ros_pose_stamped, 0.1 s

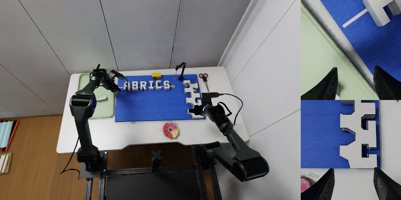R 231 -297 174, 49 0 -87, 0 -100 0, 50. L 452 227 82, 16 -12 -98, -56 -83 1, 42. Camera -169 14 1057, 47 -3 -88, -6 -100 0
right_pose: {position: {x: 0.2305, y: -0.2975, z: 0.1737}, orientation: {x: -0.967, y: 0.003, z: -0.256, w: 0.002}}
right_gripper: {position: 0.0501}
left_pose: {position: {x: 0.4522, y: 0.2271, z: 0.0825}, orientation: {x: 0.951, y: -0.294, z: 0.094, w: 0.034}}
left_gripper: {position: 0.0422}

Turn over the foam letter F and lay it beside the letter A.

right_pose: {position: {x: 0.2307, y: -0.2975, z: 0.1739}, orientation: {x: -0.967, y: 0.003, z: -0.256, w: 0.002}}
right_gripper: {position: 0.0494}
left_pose: {position: {x: 0.4400, y: 0.2626, z: 0.0877}, orientation: {x: 0.912, y: -0.396, z: 0.104, w: 0.044}}
left_gripper: {position: 0.0370}
